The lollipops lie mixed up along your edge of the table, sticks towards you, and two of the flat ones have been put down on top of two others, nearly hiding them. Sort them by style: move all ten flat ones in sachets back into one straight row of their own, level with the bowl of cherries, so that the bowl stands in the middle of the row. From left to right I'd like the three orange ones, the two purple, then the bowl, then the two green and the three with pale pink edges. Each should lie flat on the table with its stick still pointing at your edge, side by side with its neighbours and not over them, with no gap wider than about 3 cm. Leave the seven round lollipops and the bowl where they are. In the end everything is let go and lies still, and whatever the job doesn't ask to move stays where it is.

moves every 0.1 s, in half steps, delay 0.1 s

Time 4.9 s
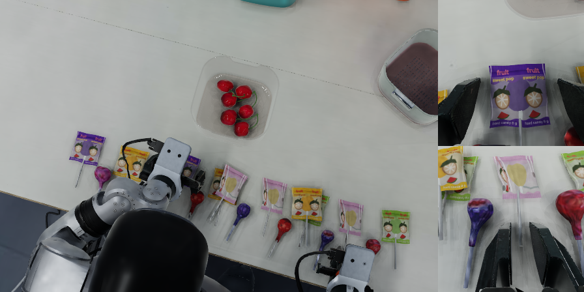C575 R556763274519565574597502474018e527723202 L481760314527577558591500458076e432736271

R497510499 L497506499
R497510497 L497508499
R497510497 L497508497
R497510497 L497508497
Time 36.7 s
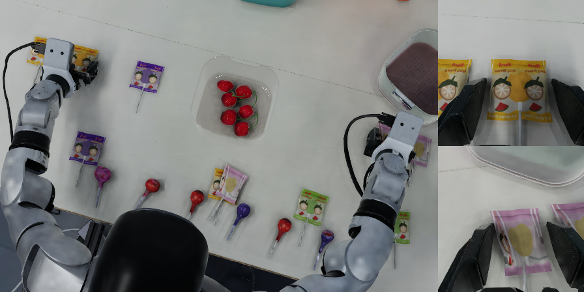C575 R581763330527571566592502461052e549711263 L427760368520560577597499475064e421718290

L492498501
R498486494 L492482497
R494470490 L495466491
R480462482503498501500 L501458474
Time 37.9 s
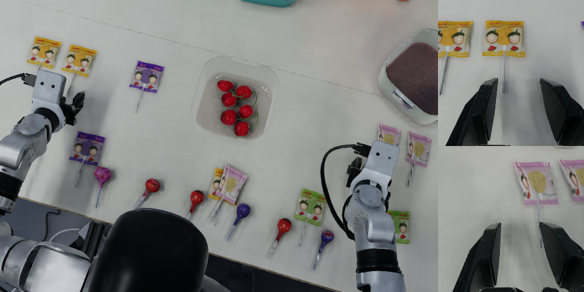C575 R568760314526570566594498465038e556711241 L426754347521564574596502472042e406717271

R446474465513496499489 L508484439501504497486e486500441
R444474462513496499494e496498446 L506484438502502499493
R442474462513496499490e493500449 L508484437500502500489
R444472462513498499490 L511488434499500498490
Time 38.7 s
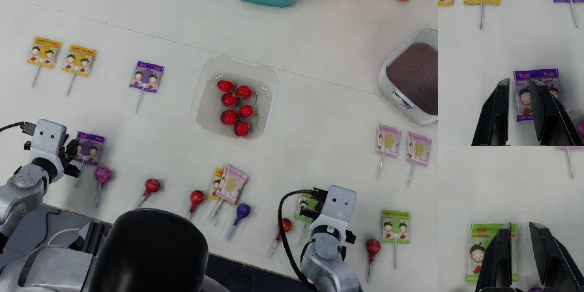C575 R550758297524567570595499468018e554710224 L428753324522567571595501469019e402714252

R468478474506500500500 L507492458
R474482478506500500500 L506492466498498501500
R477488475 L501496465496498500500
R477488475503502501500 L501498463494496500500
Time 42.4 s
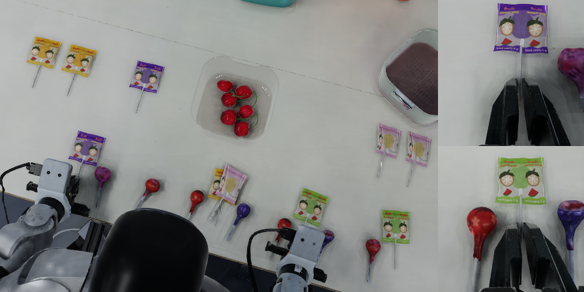C575 R536763282524567570594502466005e548712212 L429760306515574565597501476005e403711239

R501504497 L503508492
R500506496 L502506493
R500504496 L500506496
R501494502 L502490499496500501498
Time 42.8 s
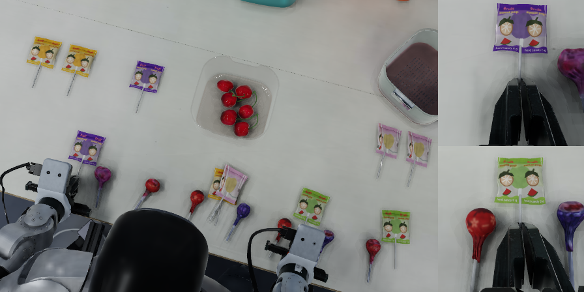C575 R536763282524567570594502466003e548712213 L429760306515574566597501476003e403711239

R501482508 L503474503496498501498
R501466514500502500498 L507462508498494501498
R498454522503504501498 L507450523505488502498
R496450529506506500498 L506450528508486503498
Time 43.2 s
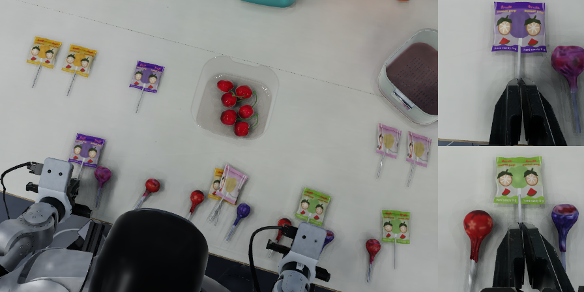C575 R537762281525569568594499466003e549711214 L430759305515578561597500477003e402710241

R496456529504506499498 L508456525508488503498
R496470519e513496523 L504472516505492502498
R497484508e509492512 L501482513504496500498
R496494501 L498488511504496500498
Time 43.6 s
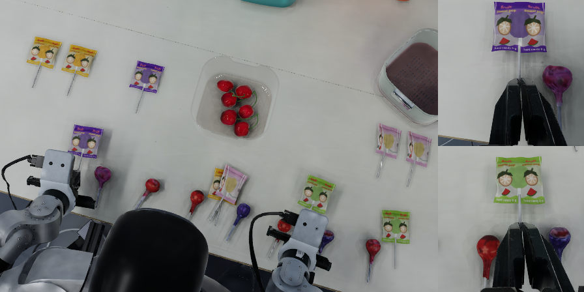C575 R538755286529568568593498463003e552711218 L431753307510577563599502483003e402710244

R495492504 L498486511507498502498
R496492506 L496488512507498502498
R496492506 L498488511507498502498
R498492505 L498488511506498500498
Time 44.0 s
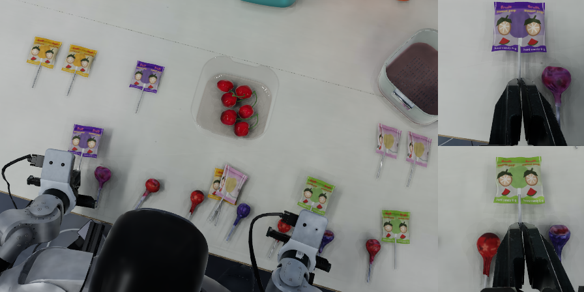C575 R537755286529568567593498462003e552710219 L431752308509577563599502483003e401710245

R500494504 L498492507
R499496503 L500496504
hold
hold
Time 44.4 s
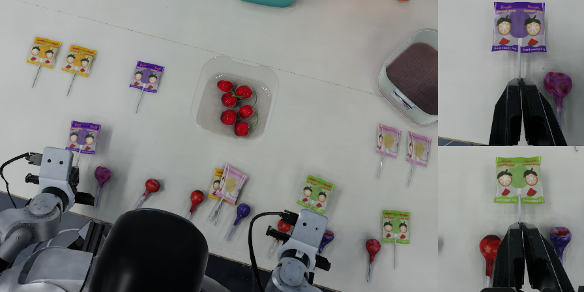C575 R537754286528568568593499462003e552711219 L431751309508576565599502484003e401711246

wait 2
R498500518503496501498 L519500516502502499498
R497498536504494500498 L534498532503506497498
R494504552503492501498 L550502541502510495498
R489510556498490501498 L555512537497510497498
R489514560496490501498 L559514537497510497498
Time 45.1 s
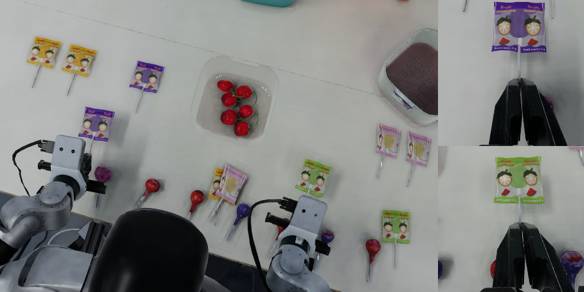C575 R536752295525564573594501466003e553714224 L438749316514572568598500480003e402715254

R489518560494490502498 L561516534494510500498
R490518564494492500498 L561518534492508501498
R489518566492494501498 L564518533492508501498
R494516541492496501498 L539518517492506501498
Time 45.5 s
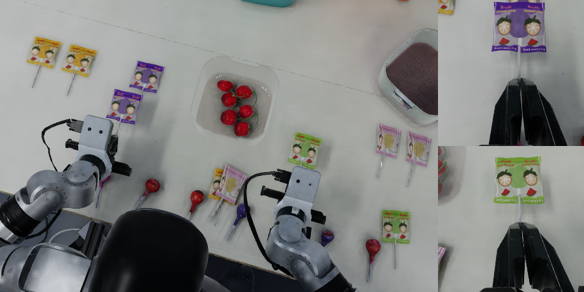C575 R533753306520563575596502472003e552719234 L449749324519571568597499474003e407720266

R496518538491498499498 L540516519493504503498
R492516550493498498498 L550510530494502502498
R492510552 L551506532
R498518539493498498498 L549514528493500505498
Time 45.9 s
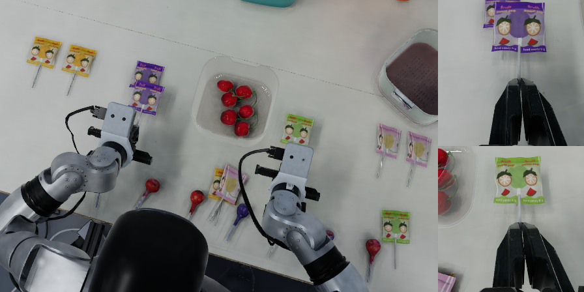C575 R531754317518565574597502475003e550722245 L459751330521573566596498471003e415724276

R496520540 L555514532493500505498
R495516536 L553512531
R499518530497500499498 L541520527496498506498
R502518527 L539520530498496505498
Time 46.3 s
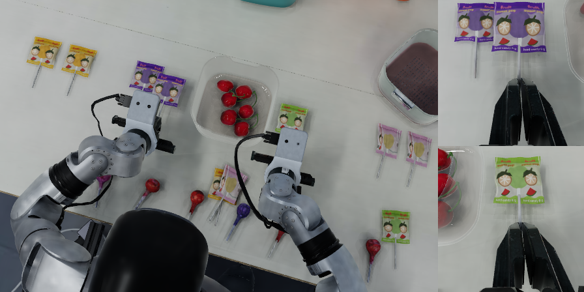C575 R529758323517568571597502476003e547723252 L469753335520575562596498471003e424726284

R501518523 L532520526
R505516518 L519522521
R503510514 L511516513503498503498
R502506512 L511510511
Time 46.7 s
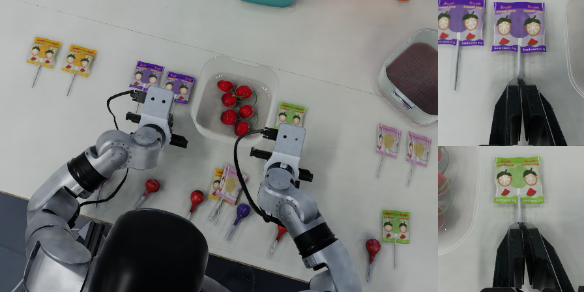C575 R529762325517569570597501476003e545724254 L473758338517577561596499473003e429727286

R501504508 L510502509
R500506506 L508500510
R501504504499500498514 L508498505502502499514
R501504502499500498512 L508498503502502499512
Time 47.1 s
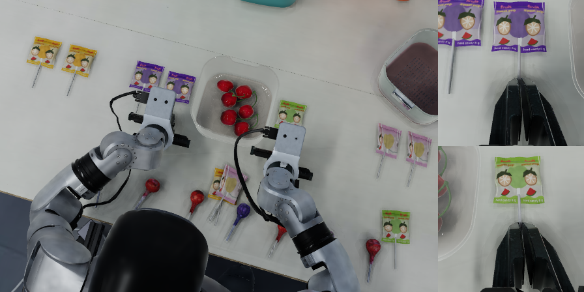C575 R529763326517568571597502475005e545725254 L473760339517577562597500474005e431728286

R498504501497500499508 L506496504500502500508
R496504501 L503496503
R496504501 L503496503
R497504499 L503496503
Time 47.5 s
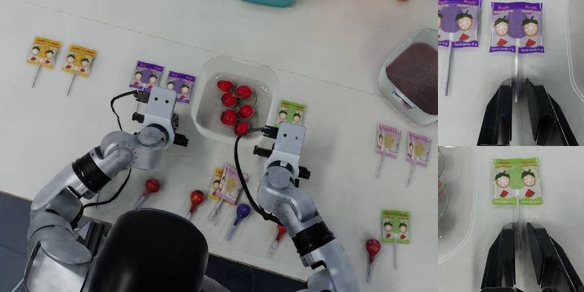C575 R530763326518568571597501474013e545725254 L474760339517576562596500474014e431728286

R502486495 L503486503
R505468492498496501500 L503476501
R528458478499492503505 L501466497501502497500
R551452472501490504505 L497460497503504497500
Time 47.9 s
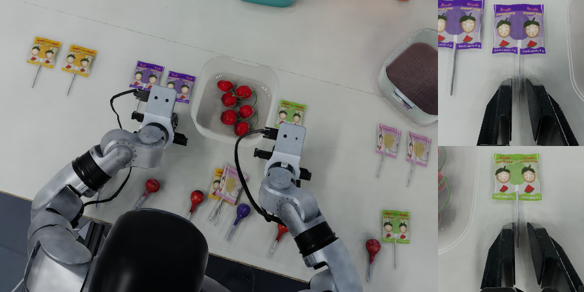C575 R529763325517570570597500477014e546724254 L473759339516577562597501474014e431728287

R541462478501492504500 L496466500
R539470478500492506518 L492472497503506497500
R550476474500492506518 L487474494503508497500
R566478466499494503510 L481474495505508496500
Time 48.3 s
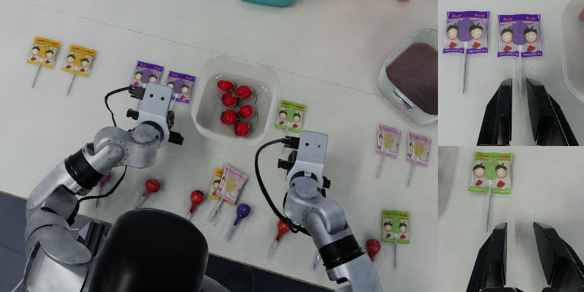C575 R539758318512573568598501482030e553717247 L472754338518576563596501472014e428726287

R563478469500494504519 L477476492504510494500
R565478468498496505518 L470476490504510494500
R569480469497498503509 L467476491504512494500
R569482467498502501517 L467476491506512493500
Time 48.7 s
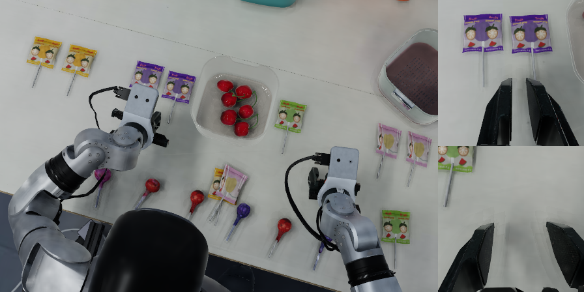C575 R549758310507576564599502486051e557709239 L467751337521575563595501468014e423724285

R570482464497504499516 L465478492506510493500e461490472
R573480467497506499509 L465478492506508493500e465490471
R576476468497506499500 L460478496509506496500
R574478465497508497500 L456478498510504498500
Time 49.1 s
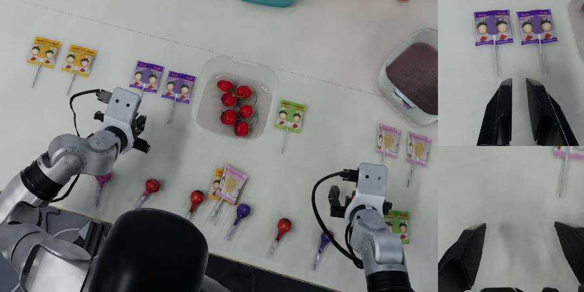C575 R561758300505582558599504485068e558700233 L459749334528573562592498461014e415722280

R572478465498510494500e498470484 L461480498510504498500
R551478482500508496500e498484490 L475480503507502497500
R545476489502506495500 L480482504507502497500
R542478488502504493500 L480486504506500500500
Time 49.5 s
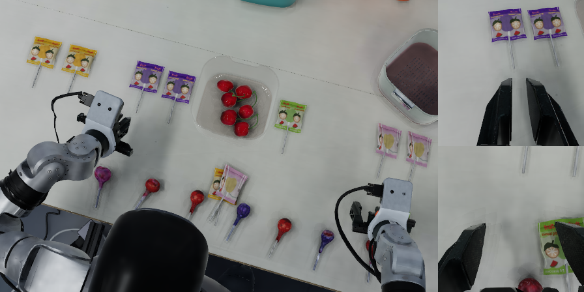C575 R569758292507585553598504481068e558696230 L453747333530571564591498459014e409719275

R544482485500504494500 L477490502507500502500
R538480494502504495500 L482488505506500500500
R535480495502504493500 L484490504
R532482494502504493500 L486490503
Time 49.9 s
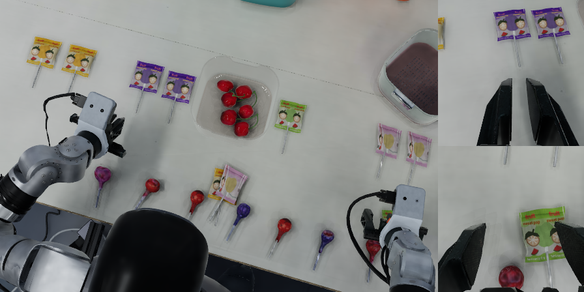C575 R574758288507586550598504479068e558693230 L451746332531570565591499458014e407718273

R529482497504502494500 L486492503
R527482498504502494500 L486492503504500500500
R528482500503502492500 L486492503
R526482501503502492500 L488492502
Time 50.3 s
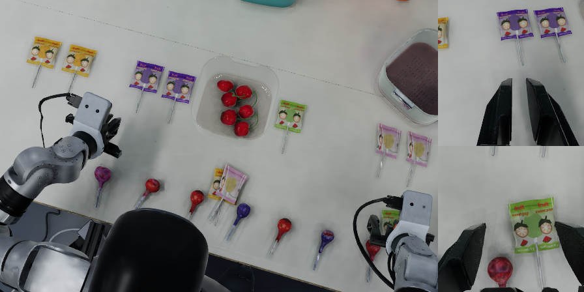C575 R576758286508587549597504478068e558692229 L449746332531569565591499458014e406717271

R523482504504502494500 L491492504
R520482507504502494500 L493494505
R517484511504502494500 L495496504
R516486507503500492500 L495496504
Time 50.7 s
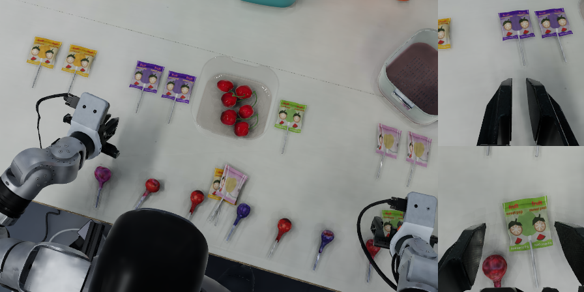C575 R578757285508587549597504477068e558691229 L448745332531569565591499458014e406716271

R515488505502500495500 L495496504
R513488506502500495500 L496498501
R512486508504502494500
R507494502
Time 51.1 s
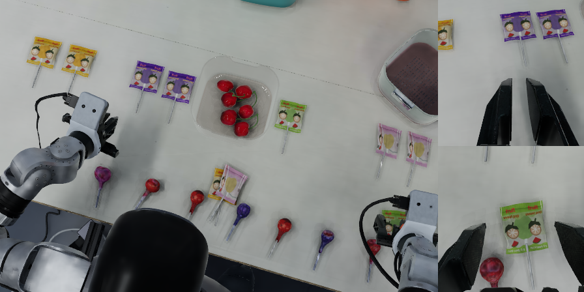C575 R579756286509586549597502477068e558691230 L448745332531569566591500458014e406716271

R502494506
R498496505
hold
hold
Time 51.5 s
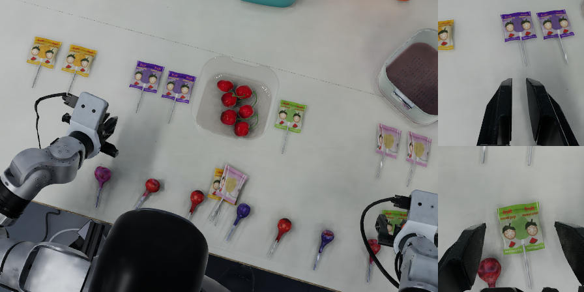C575 R580755286511586550597501477068e558691230 L448745332531568566591500458014e405716271

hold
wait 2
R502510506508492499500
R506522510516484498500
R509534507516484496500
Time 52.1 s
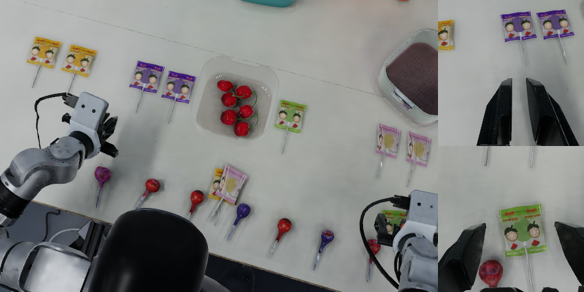C575 R579756287509584553598502479068e558692229 L448745332531568566591500458014e405716270

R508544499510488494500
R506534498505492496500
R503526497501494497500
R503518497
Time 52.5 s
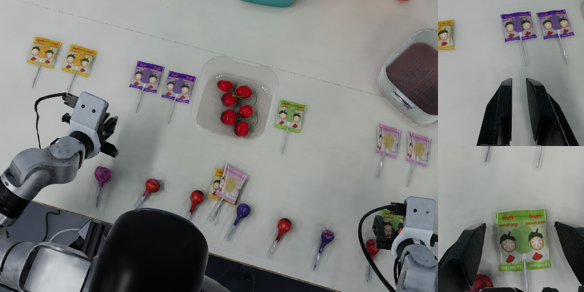C575 R580761288507580560599502485068e558698228 L448745332531568566591500458014e405716270

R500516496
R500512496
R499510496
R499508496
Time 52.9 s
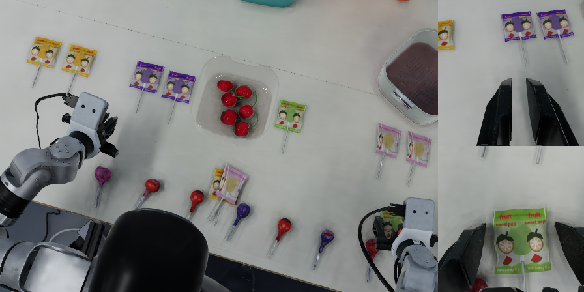C575 R580763288507580560599502487068e558700228 L448745332531568566591500458014e405716270

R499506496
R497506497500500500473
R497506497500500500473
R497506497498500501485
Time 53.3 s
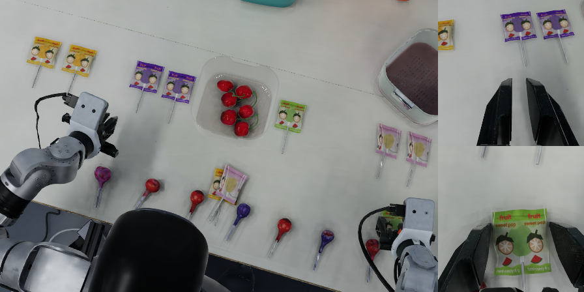C575 R580763288507579560599501487055e558700228 L448745332531568566591500458014e405716270

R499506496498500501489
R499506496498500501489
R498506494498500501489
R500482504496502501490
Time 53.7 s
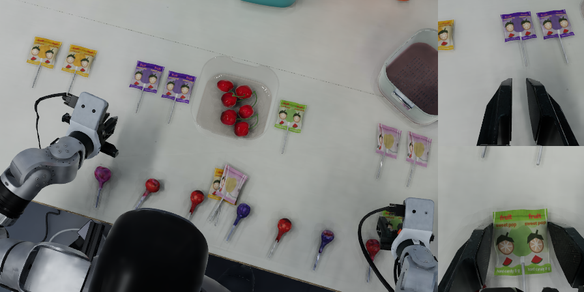C575 R580763288507579561599501487053e558700228 L448745332531568566591500458014e405716270

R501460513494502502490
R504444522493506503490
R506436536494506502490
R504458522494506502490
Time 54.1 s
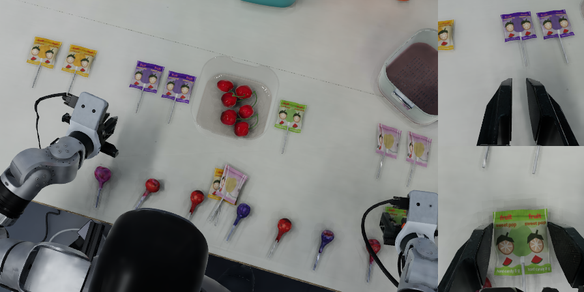C575 R581758290507582557599502485053e558697230 L448745332531568566591500458014e405716270

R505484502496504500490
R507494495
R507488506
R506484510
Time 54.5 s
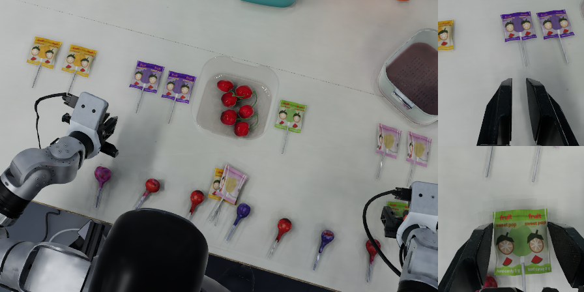C575 R581756291507584553599502484053e558696232 L448745332531568566591500458014e405716270

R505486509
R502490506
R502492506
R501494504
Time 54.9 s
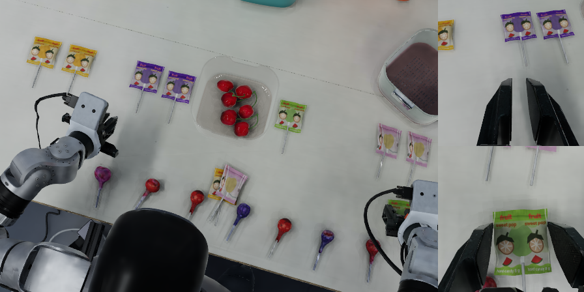C575 R581755291508584554599501483053e558696232 L448745332531568566591500458014e405716270

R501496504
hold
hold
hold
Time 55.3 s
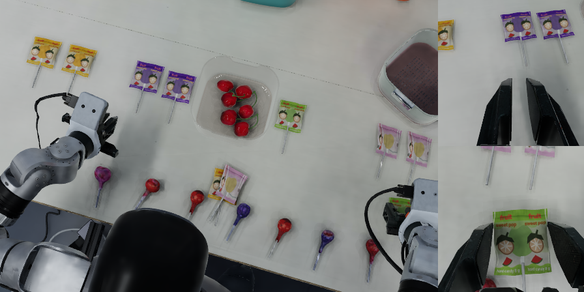C575 R581754292508583555599501484053e558696232 L448745332531568566591500458014e405716270

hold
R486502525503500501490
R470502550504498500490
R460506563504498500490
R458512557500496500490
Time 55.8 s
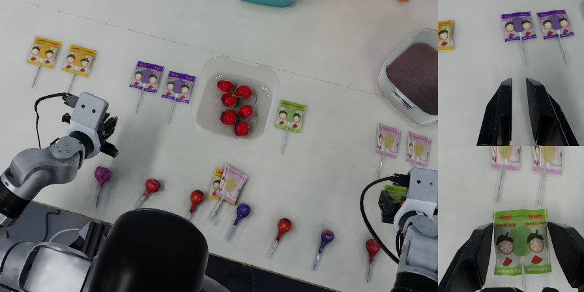C575 R578753299507581559599503484053e559699235 L448745332531568566591500458014e405716270

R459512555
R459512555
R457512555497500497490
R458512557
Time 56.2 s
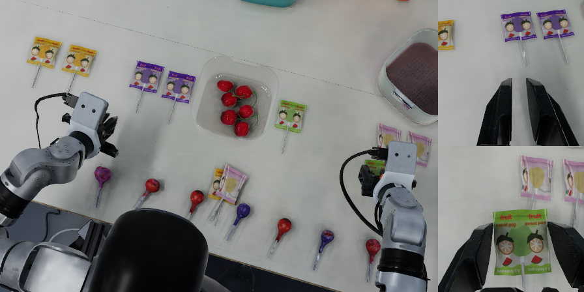C575 R570754311506579560599504485053e558704243 L448745332531568566591500458014e405716270

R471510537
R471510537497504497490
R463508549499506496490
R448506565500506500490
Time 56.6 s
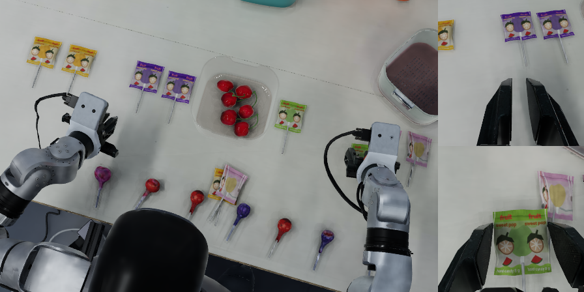C575 R564755320508580560599502483053e556708251 L448745332531568566591500458014e405716270

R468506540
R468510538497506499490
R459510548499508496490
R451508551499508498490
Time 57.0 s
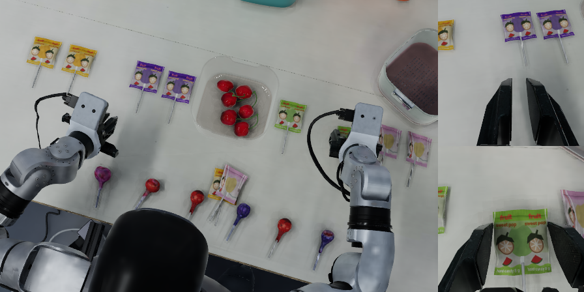C575 R558756329511580559598502478053e551711259 L448745332531568566591500458014e405716270

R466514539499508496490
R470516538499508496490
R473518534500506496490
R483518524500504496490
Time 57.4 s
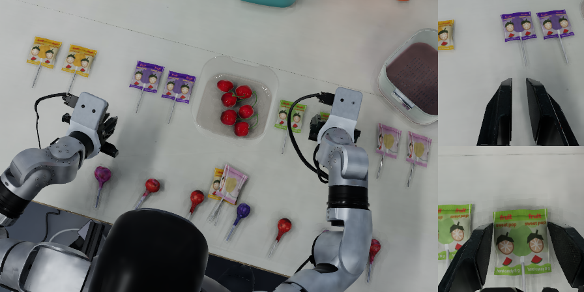C575 R551760336514581557596502472053e545714267 L448745332531568566591500458014e405716270

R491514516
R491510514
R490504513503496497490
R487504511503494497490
